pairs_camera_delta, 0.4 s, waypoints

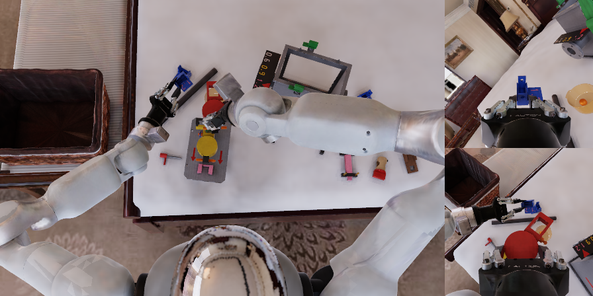R -23 -95 1031, -33 -8 94, 74 -64 21, 64. L -140 -205 1213, 39 -78 49, 57 62 54, 23. Camera 1278, 1 -31 -95

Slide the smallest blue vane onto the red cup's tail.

R: position x=+0 y=+0 z=+0 rotation rx=+0.0 ry=+0.1 rz=-0.1 grip=-41 | L: position x=+48 y=-5 z=-69 rotation rx=+17.4 ry=-8.6 rz=+17.1 grip=-23
